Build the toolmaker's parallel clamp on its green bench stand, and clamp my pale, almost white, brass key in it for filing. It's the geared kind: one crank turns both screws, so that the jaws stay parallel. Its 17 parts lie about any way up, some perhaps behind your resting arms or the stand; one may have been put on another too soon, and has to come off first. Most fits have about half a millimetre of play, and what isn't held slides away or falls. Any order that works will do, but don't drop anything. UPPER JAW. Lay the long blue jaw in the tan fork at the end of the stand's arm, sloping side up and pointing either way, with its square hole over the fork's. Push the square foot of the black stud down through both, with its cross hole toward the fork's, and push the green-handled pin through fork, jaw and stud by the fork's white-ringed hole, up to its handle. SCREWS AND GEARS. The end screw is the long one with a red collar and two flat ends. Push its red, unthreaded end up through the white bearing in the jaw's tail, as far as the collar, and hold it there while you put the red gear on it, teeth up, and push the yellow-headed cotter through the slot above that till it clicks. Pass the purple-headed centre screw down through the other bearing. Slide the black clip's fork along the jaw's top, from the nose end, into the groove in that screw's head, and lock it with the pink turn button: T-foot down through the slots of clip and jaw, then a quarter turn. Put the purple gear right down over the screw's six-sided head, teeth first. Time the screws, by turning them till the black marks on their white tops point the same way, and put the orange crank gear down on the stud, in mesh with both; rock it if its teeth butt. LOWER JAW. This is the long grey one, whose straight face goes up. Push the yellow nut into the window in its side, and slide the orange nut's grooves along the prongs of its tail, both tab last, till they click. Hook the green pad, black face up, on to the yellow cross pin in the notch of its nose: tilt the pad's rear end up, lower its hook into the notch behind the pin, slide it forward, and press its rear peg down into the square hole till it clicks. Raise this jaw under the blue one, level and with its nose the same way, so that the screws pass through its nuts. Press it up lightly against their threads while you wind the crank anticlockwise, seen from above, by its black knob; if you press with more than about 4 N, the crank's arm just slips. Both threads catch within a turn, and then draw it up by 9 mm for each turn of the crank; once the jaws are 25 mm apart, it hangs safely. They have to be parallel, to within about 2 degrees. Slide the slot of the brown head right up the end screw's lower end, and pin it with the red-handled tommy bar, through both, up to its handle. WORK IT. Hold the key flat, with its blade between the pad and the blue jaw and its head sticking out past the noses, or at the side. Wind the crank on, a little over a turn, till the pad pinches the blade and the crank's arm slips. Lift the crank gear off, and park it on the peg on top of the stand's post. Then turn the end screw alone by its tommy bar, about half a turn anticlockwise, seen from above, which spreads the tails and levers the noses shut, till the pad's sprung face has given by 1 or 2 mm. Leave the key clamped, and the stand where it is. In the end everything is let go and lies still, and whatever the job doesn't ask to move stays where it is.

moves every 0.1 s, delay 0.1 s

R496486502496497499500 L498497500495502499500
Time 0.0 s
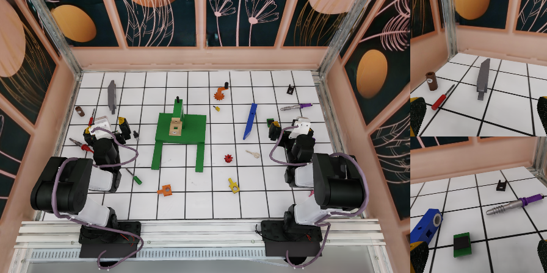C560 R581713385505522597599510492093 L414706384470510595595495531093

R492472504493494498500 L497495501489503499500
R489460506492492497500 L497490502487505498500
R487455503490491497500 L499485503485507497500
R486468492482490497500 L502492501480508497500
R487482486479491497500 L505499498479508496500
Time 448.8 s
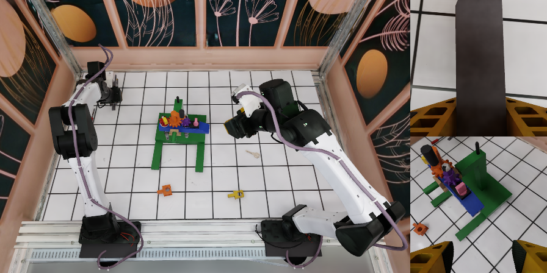C560 R523663358440564549568507573051 L409728428496586550599498511028

R495485497510489490500 L536452480505517498490
R497488497508491492500 L530455485505514498490
R498488497509491491500 L531451485506515498490
R499489497509491490500 L532449484507516497490
R497486497510489489500 L536449478506517497490
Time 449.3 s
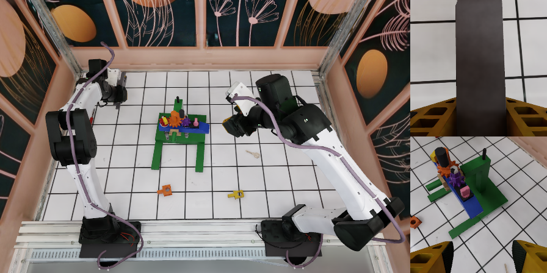C560 R521659357441565548559494581051 L418720423506585552600495497028

R498489498508492492500 L530455482505514497490
R499490498508492491500 L532454481505515497490
R499492497509491490500 L533454478504515496490
R498489498510489489500 L537452473504517496490
R500491498508492492500 L530457477504514496490
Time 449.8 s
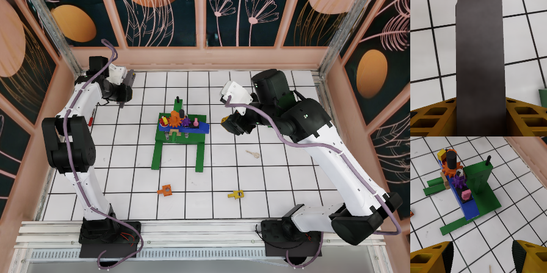C560 R519655356442566548548480585051 L428710418517583552598491483028

R500491499508492491500 L531456475504515496490
R500492498509491490500 L532457473503515495490
R498490498510489489500 L536454468502517494490
R500493498508492491500 L530457474503514495490
R501494499508492491500 L531453473504514494490
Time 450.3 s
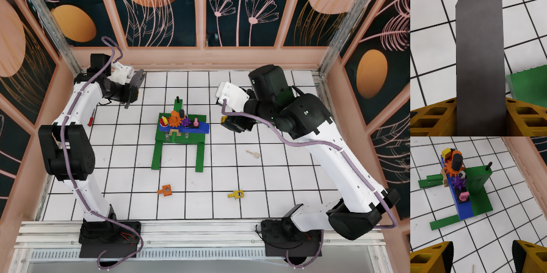C560 R518652356443566548536467587051 L437702410528583549594486469028

R501494499509491490500 L531449473504515494490
R500492500511490489500 L535444470504516493490
R500494499509492491500 L530447476506514494490
R500494500509492491500 L530445473506514493490
R501494500509491490500 L531445469505514492490
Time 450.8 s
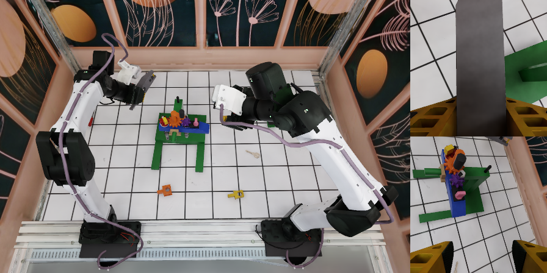C560 R517650356445567549523456586051 L446695403539582543589480458028

R500493501510490489500 L535442466504516491490
R500495500508492491500 L529448471504513492490
R501496500509492491500 L530448468504514492490
R501496500509491490500 L530449465503514491490
R500494501511490489500 L535446460502516490490
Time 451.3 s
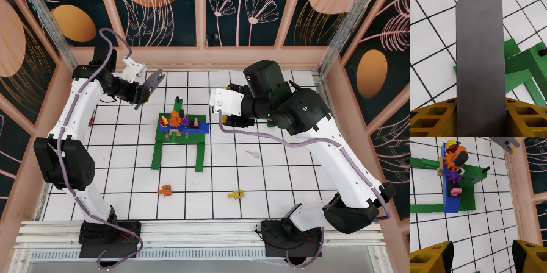C560 R517649356447568550510446583051 L454686396549579537582474449028

R500494501509492491500 L529451466503513491490
R500496501509492491500 L529450464503513490490
R500496501510492490500 L530451460501514490490
R500495501511491489500 L535448457501515489490
R500495501509493492500 L529453463502513490490
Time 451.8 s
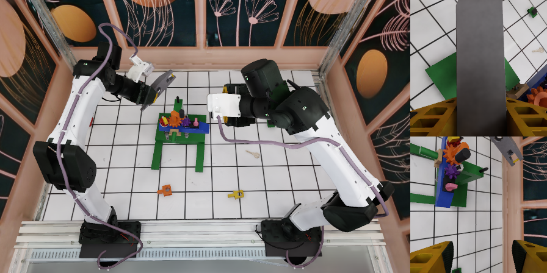C560 R517648357448568552495437577051 L464678389558576528573466440028

R500496502509493492500 L529456461501514489490
R500496502510492491500 L530457459500514489490
R498495503512490490500 L537453456500516487490
R498495503510492492500 L530459462501513489490
R497494504512491491500 L528464464500513489490
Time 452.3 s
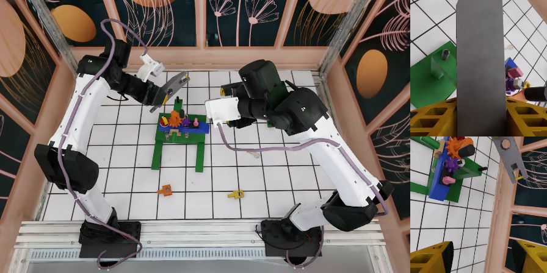C560 R517647357450568554480431569051 L475669380568571518561459432028

R496493505516489490500 L527467466500512489490
R493492506519487488500 L532466465500513488490
R492491507521486488500 L535465464500514487490
R494493506517490492500 L525468471501511489490
R495493506517490493500 L523470475501509489490
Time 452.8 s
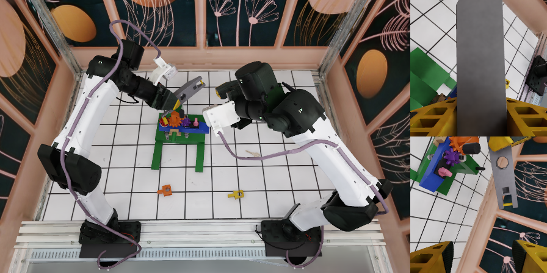C560 R516647358452567557461426554051 L485666373575566507549453426028

R495490504517491494500 L521474477501508490490
R496487502518491495500 L523475478501509489490
R497486501514493498500 L519476481502508490490
R499487502511496500500 L516478484502507491490
R500488502508498502500 L515480485502506491490
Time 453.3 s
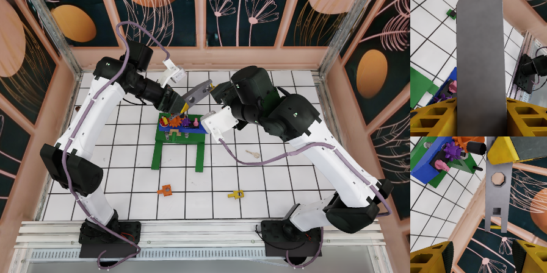C560 R514648359451564560448424539051 L492664368578562501541450424028

R500491502506499502500 L516481484502506491490
R501491501505500502500 L515482484501506492490
R501491501505500502500 L514482484501506492490
R501492500504500502500 L513480485501506492490
R500495500503500502500 L513481485501506492490
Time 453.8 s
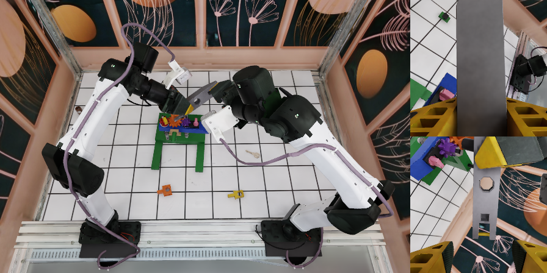C560 R514647359451561562448422535051 L496664367580560498537449422028

R499498500 L511482486501505492490
L508483487501504493490
L506484488501504494490
L505483488501504494490
L505482488501504494490
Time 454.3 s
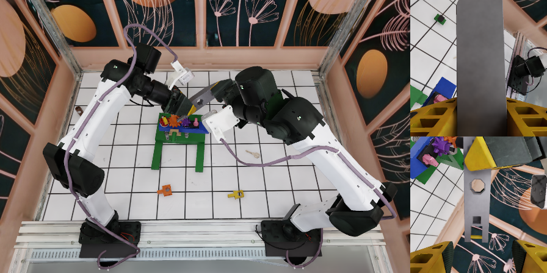C560 R514646359450559563449421533051 L497664366581559497535449421028

L505482488501504494490
L504483489501503495490
L502485492502502496490
L500487494502501497490
L499488496503500498490
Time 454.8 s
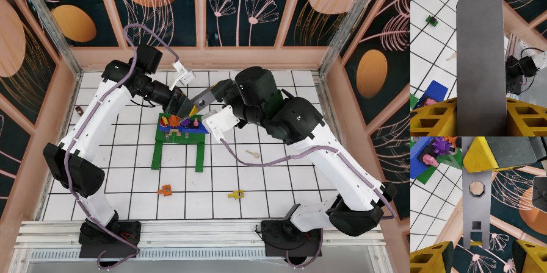C560 R514646359450559563449421533051 L499662364583556494530446421028

L499491497
L499495500
L500498501
L500500502
L500501502
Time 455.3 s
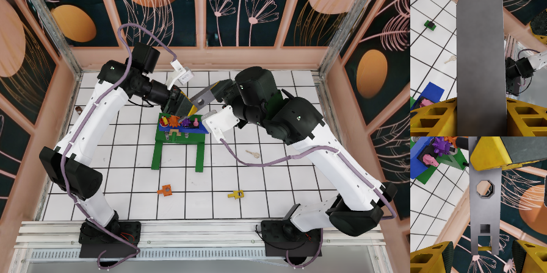C560 R514646359450559563449421533051 L499659363584554495529448420028

L500501502
L500501502
L500501502
L500502502
L500502502
L500503501
L500503501
L500503501
L500503501
L500503501
R495504504499501500510 L500503501
R490508509499501500510 L500503501
R486511513500502500506 L500503501
R483512516 L500503501
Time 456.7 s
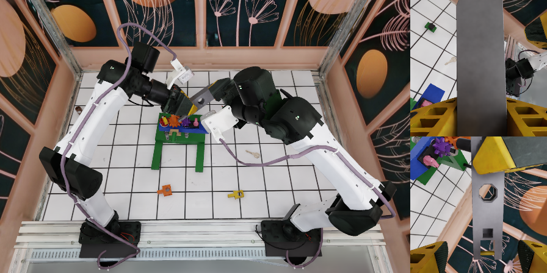C560 R513647360450560563448421533061 L499658363584554495529448420028

R487507513 L500503501
R489504514501502502500 L500502501
R492503514501502502500 L500502501
R492505515501502502500 L500502500
R494506514 L500502500
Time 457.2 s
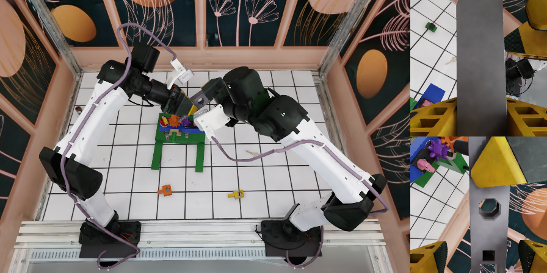C560 R509650363451560563448422534061 L499659363584554496529448420028

R495505513 L500502500
R495503513
R495504513
R495505513
R496505513
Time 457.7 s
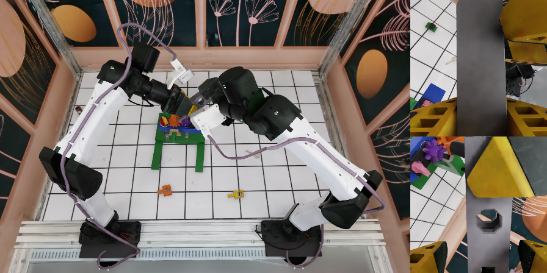C560 R507653365450560563448421533061 L499659363584554496529448420028

R497503511
R498502510
R499501508
R500501508
R500501508
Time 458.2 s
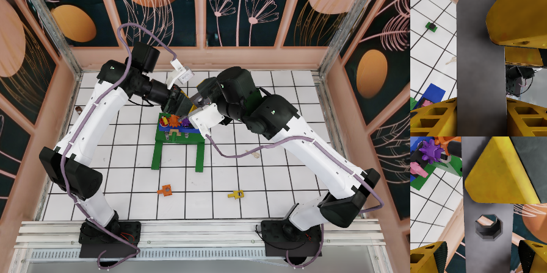C560 R506653366450559563448421533061 L499659363584554496529448420028

R500502508
R499501506
R499500503
hold
hold
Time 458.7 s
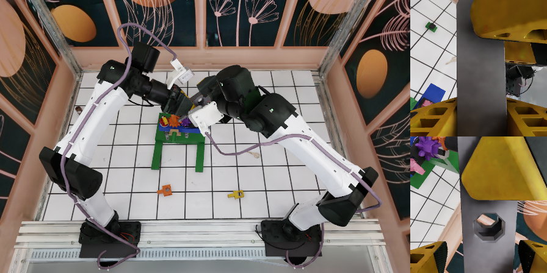C560 R506654368451559564449421534061 L499659363584554496529448420028

hold
hold
R500499500500500500460
R500499500500500500460
R500499500500500500460
R501501499499500500467
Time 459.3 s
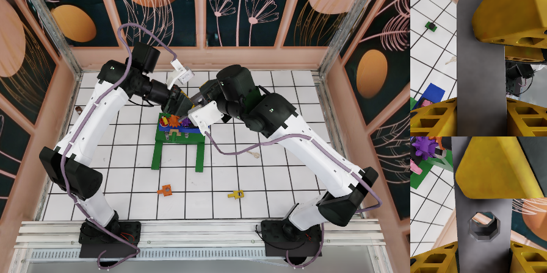C560 R506653369451559564449421534034 L499659363584555495529448420028

R501501499499500500466
R501501499500500500466
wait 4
L500501501499500500514
L500500501500500500512
L500499500500500500510
R500496499 L500499500
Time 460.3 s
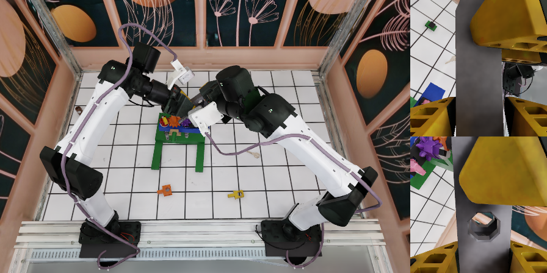C560 R506655368451560564449421535034 L499659363584555495529448420039

R500494500
R500494500
R500494500
R500494500
R500494500
R500494500
R500494500
R500495500
R500495500
R500495500
R500495500
R500495500
R500496500
R500497499
R500498499
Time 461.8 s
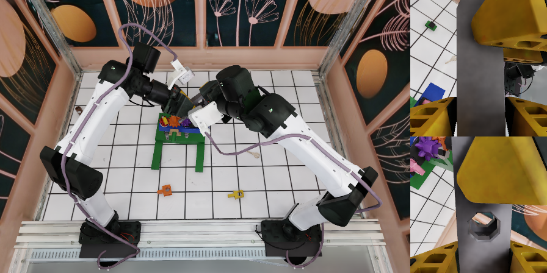C560 R506654369451559564449421534034 L499659363584555495529448420039

R500498500
R500498500
R500498500
R500498499
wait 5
L480488501
L460476503
L463479501
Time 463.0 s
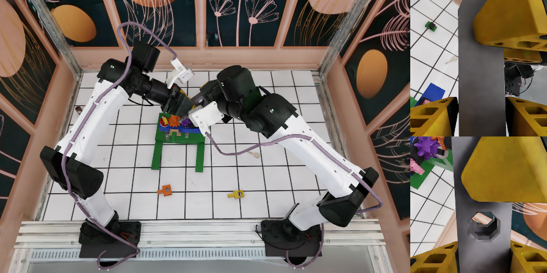C560 R506654368451559564449421534034 L497657364584555496530449420039

L476492493
L492506486495503501500
L499507488495504501500
L500505491496503500500
L500505491496503500500
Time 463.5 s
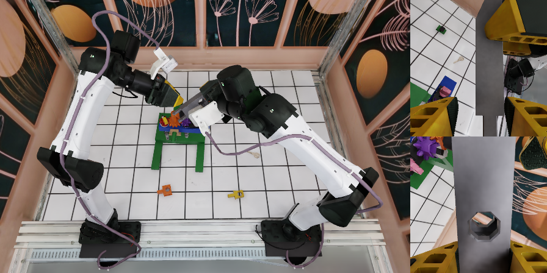C560 R506654368451559564449421534034 L489652366584555499532450419039

L500504494497502500500
L501504496
L501504498
L501503499
hold
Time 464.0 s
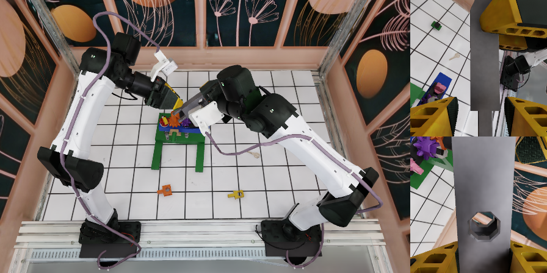C560 R506654368451559564449421534034 L489653364584554496530448420039

hold
hold
R508513495495500497490 L493499499501499498500
R516525490491500495490 L486498499502497497500
R522535485487500493490 L480496499504496496500
R526548481483499492490 L475486499508494495500
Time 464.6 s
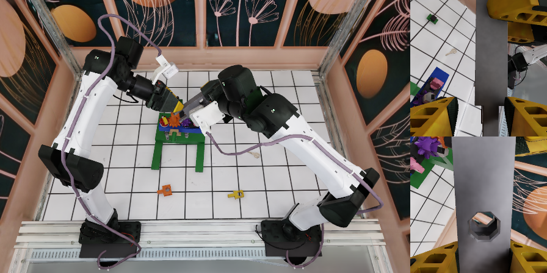C560 R508654368451559564449421535034 L488657363583554492530443424039

R525557478480499491490 L474479499512494493500
R523561477478499491490 L476479499513495493500
R520562477477499491490 L471488495515495496500
R519561476476500492490 L466496491517495499500
R518559476476501493490 L463500489519495501500
